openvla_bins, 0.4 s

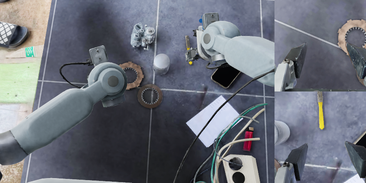R 210 -113 1163, -2 8 100, 100 -9 3, 58. L -111 -52 1115, -14 -9 99, 95 -30 10, 58. Camera 1187, 0 -30 -96

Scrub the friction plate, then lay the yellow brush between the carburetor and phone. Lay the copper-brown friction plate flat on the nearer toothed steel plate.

128 129 127 128 128 128 150 128 128 127 129 129 128 150
